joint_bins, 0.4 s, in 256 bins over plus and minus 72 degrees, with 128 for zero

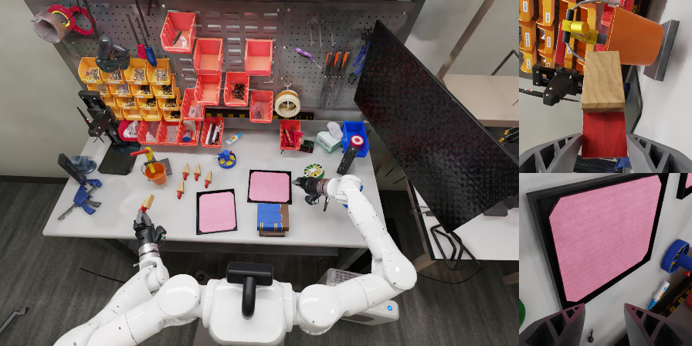R joints -8 -22 13 -95 -28 -45 31, 544 -165 120, 44 60 -67, -2 75 66, 27. L joints 7 35 42 -135 -4 26 50, 344 495 117, 91 42 -2, 6 -19 -98, 30. Camera -113 -34 1198, 54 3 -84, 7 -100 1

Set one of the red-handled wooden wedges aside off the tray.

128 128 128 128 128 128 128 92 99 120 181 135 115 162 171 2
